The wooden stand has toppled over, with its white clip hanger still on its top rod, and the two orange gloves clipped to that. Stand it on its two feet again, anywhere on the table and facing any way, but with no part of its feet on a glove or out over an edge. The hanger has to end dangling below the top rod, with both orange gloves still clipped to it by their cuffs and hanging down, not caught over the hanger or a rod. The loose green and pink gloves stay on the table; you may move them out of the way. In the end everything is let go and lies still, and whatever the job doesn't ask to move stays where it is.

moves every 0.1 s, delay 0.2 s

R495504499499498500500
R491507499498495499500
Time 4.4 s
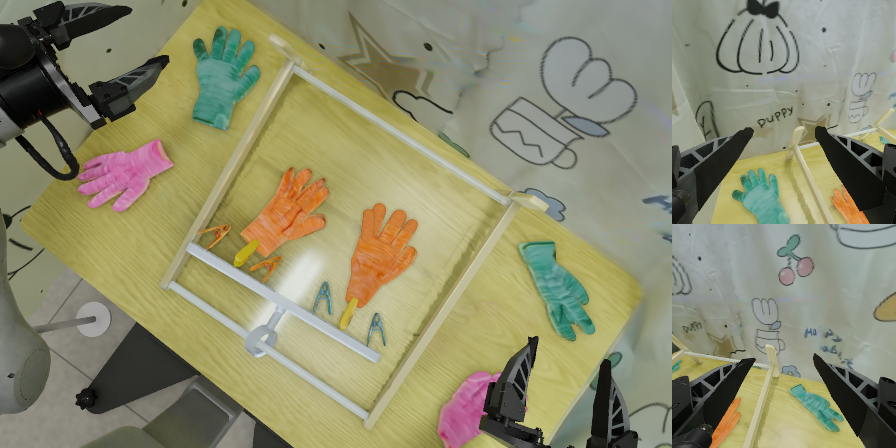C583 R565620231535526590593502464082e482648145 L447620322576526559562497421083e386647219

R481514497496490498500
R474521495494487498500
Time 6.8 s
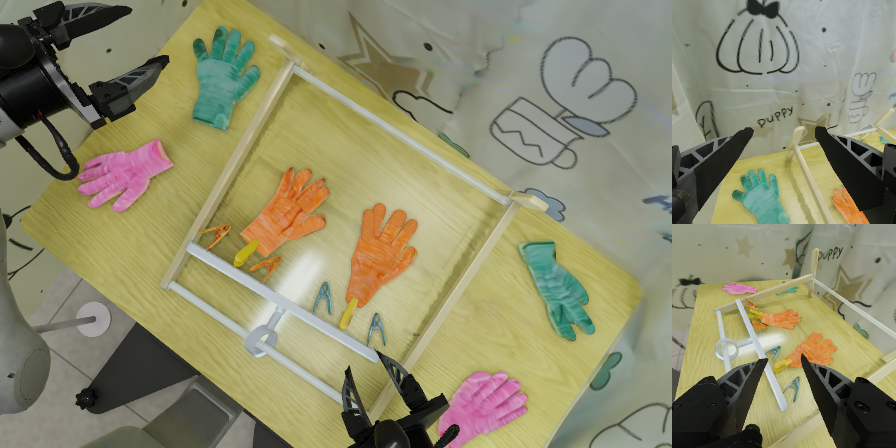C583 R509659221463560571585492551048e491631109 L447620322576526559562497421083e386647219

R475522490495489499500
R475524489494488499500
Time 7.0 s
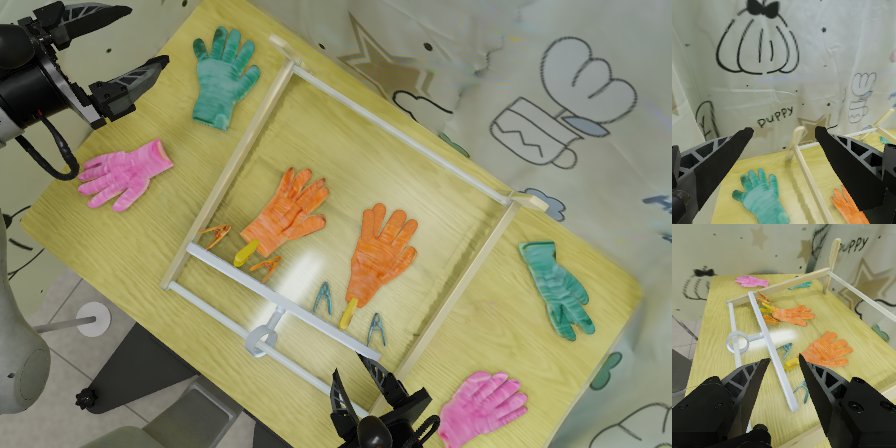C583 R503663220458563565581493559044e494628107 L447620322576526559562497421083e386647219

R476522490495489499500e517490498
R478521490496490498500e517490498
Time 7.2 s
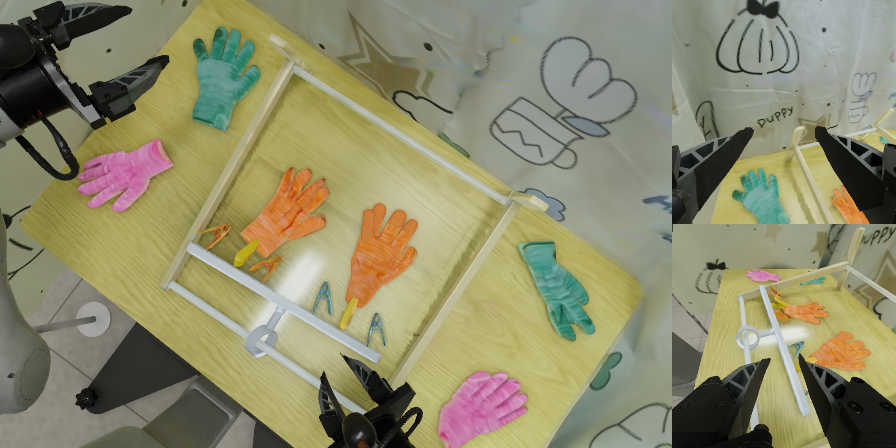C583 R498668218454566559576495565043e496627106 L447620322576526559562497421083e386647219

R480519489496490498500
R484517492497492499500
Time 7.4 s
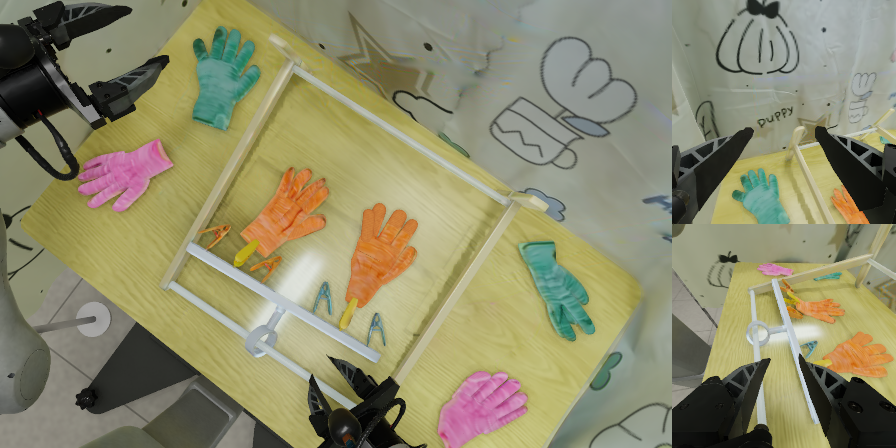C583 R493672216450568553570496571043e499626106 L447620322576526559562497421083e386647219

R488514494497493500500
R490511494497495500500
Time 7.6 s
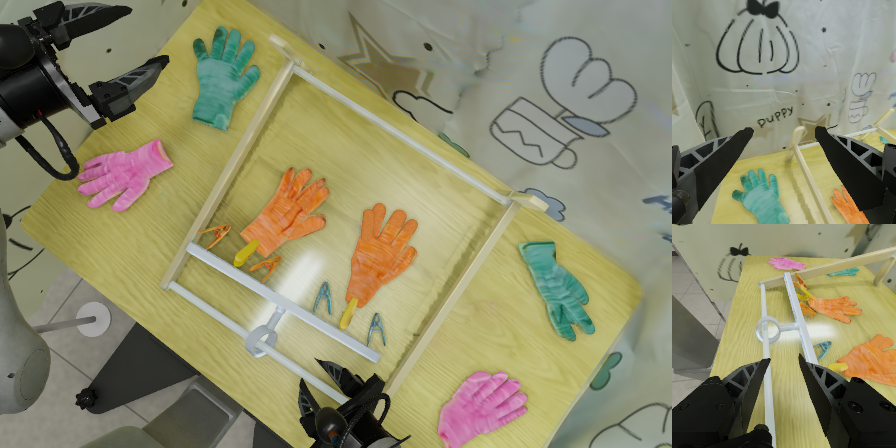C583 R489676214447570548565497576043e501625106 L447620322576526559562497421083e386647219

R493508496498496499500e510495501
R494507496499497499500e510494500
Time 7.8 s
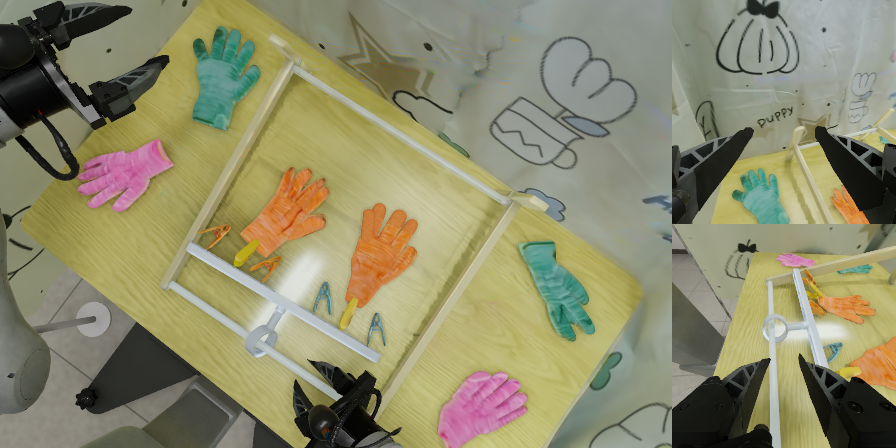C583 R487678213445571545562499578043e502625107 L447620322576526559562497421083e386647219

R495506496499497499500
R495506497
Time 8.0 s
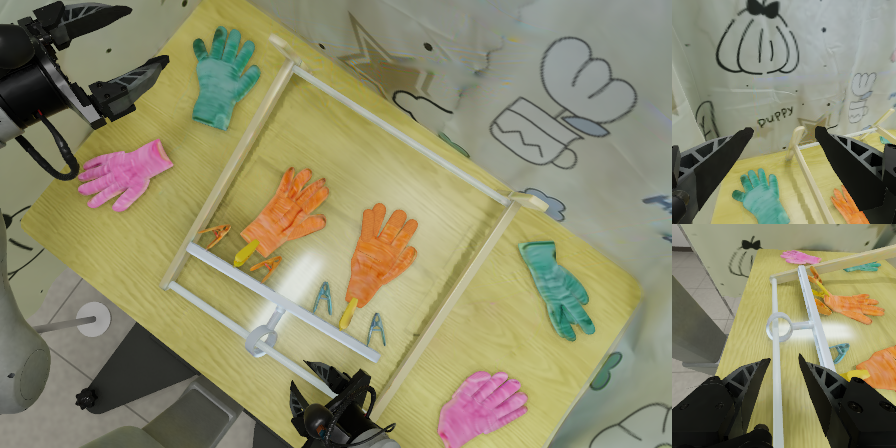C583 R485680212445572543560499580043e504624107 L447620322576526559562497421083e386647219

R497506497499498500500
R497505497499498500500
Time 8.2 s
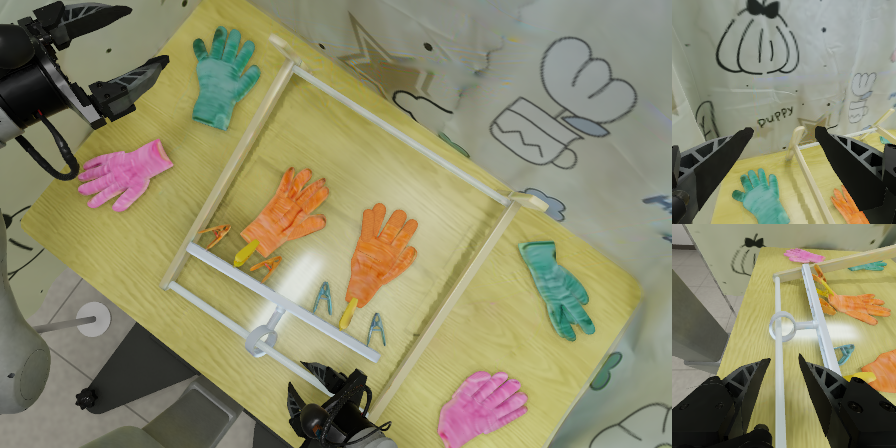C583 R484681212444572541559499581043e505623107 L447620322576526559562497421083e386647219

R497505497499497499500
R498504498
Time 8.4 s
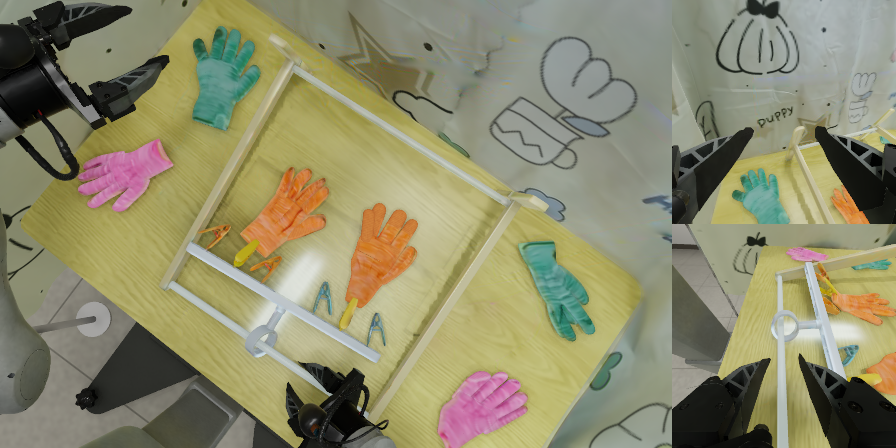C583 R483682211443572540558500582043e505624108 L447620322576526559562497421083e386647219

R500502499
Re505496500
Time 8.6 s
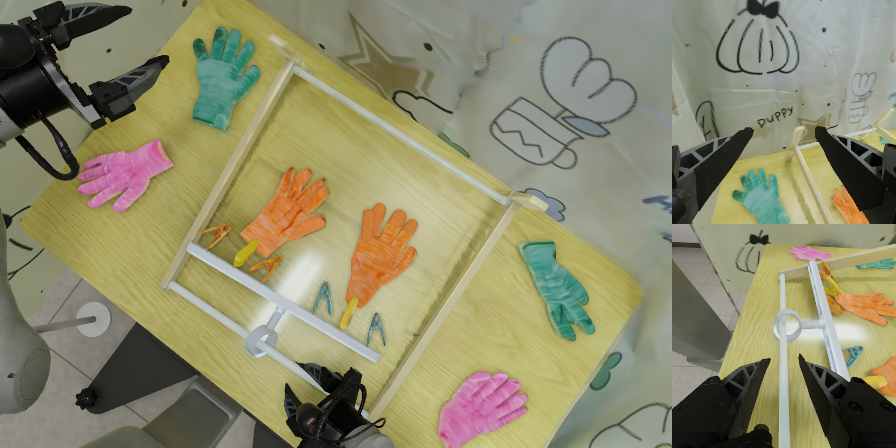C583 R482683211443572539556500583043e505624108 L447620322576526559562497421083e386647219

Re505496500
hold
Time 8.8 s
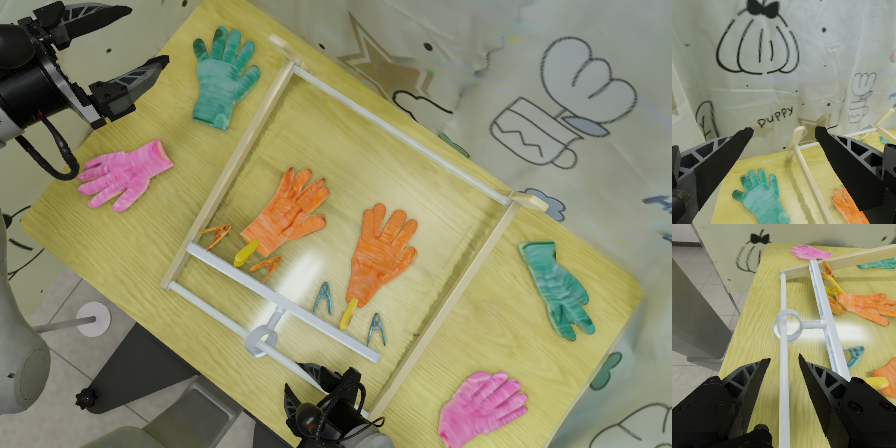C583 R482683211443573539556500583043e505624108 L447620322576526559562497421083e386647219

hold
hold
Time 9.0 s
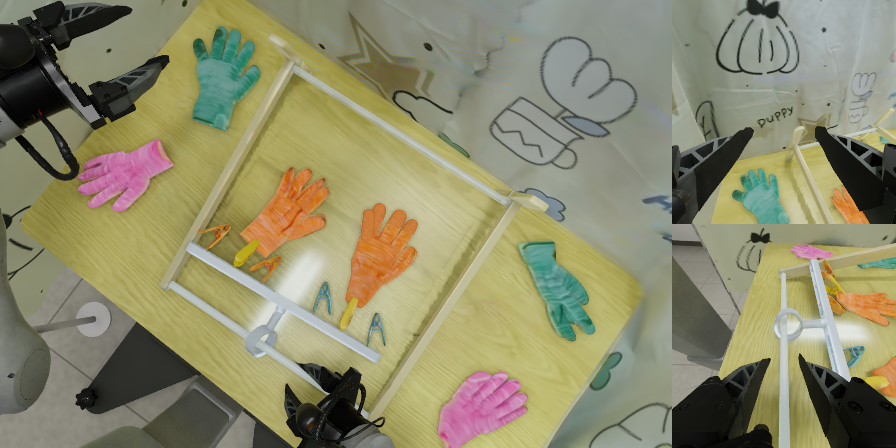C583 R482683211443573538556500583043e506623108 L447620322576526559562497421083e386647219

R498502501
R497504502
R497505502
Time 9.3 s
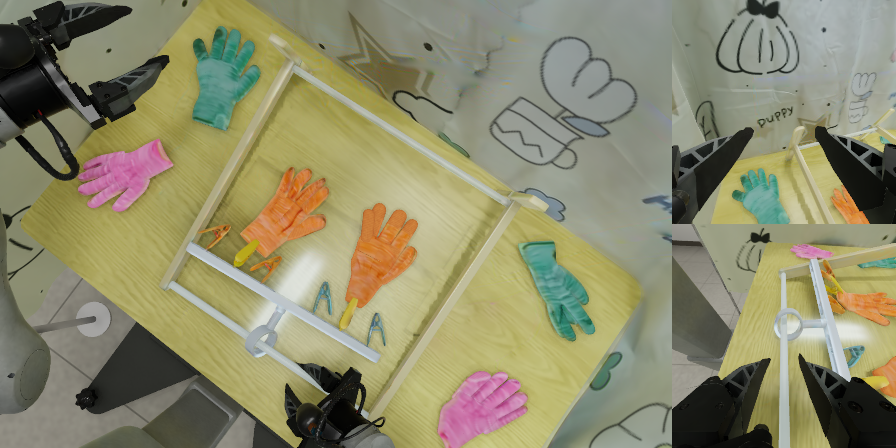C583 R482683211443573538556500583043e506623108 L447620322576526559562497421083e386647219

R498505502
R498505502
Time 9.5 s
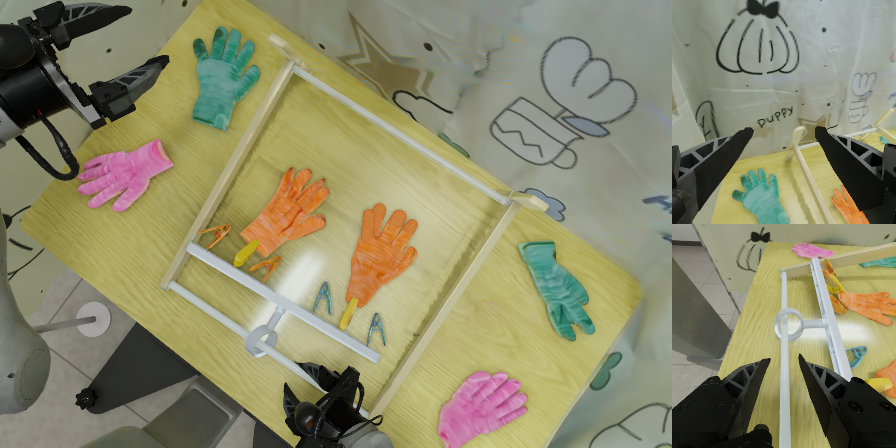C583 R482684211443573538556500583043e506624108 L447620322576526559562497421083e386647219

R498505503
R497505503500500500495
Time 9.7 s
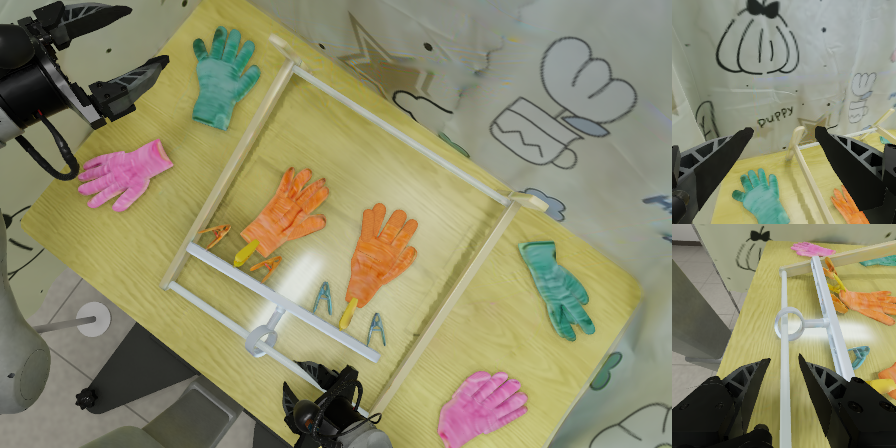C583 R481685211443573538556500583043e506624109 L447620322576526559562497421083e386647219

R497505502500500500495
R498505502
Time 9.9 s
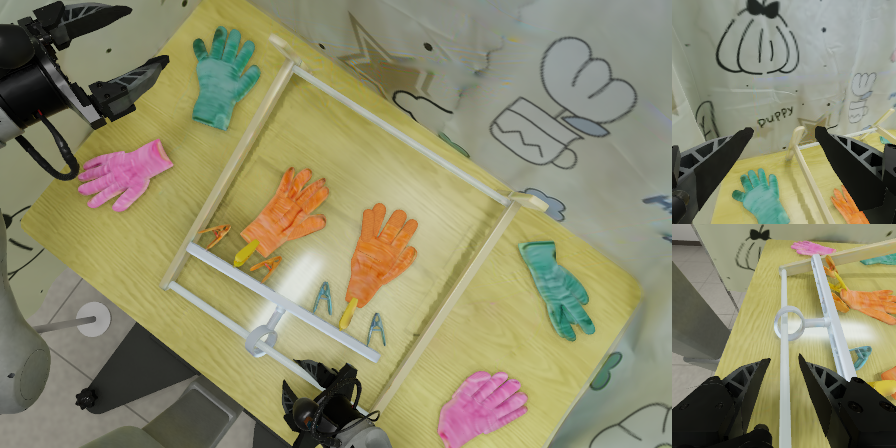C583 R481686211443573538556500583042e505625109 L447620322576526559562497421083e386647219

R498506502
R498506502
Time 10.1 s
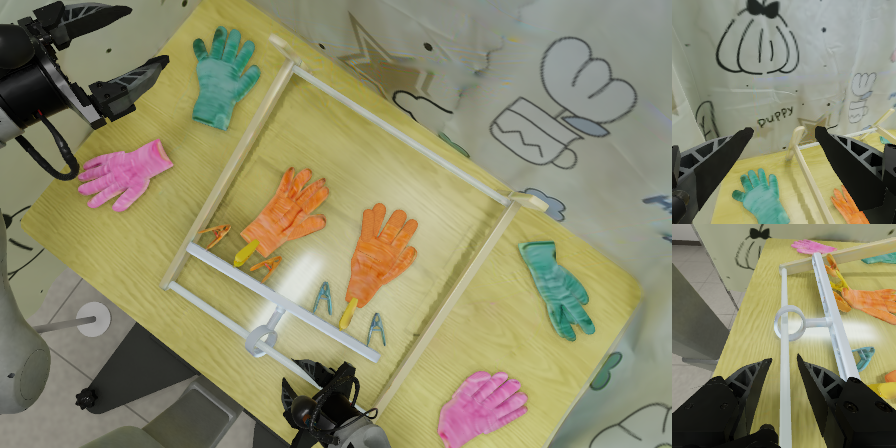C583 R480687212443573538556500583039e505625110 L447620322576526559562497421083e386647219

R498505502
R498505503
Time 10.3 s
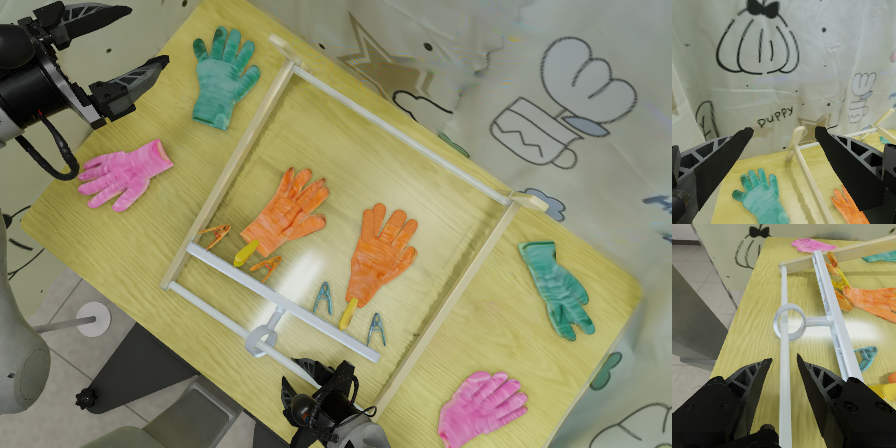C583 R480688212443573538556500583039e505626110 L447620322576526559562497421083e386647219

R497505503
R497504502
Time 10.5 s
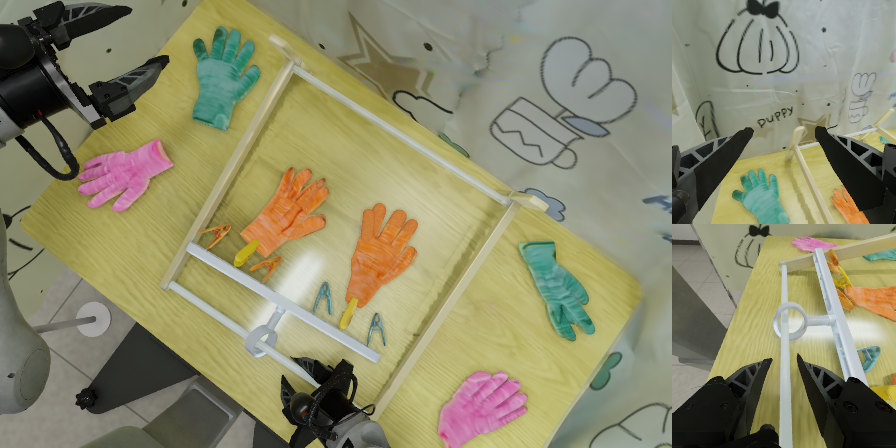C583 R480690212443573538556500583039e505626110 L447620322576526559562497421083e386647219

R497504502
R497505503
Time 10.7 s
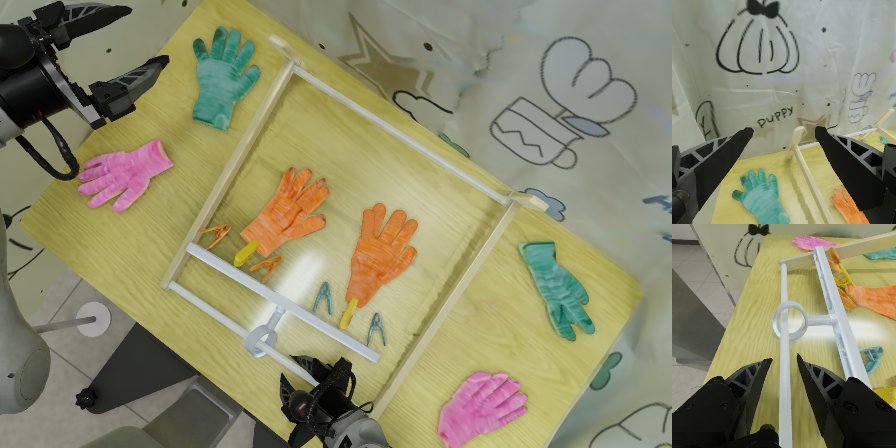C583 R479691213443573538556500583039e504627111 L447620322576526559562497421083e386647219

R496504503
R496504503
